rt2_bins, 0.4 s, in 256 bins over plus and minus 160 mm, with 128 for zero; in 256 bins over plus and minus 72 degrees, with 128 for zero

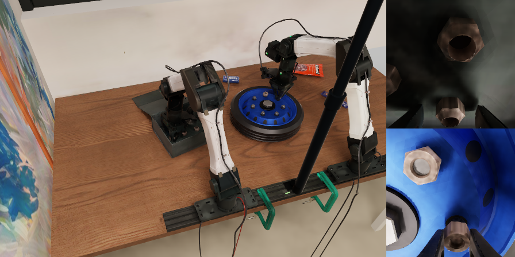R 383 -133 98, 1 1 -100, 41 -91 0, 21. L 361 341 21, -8 16 -98, -96 -27 3, 41. Camera -487 511 912, 68 -21 -70, -29 -96 0

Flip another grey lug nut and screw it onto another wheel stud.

0 130 130 128 127 128 47 228 128 128 128 128 129 128 144
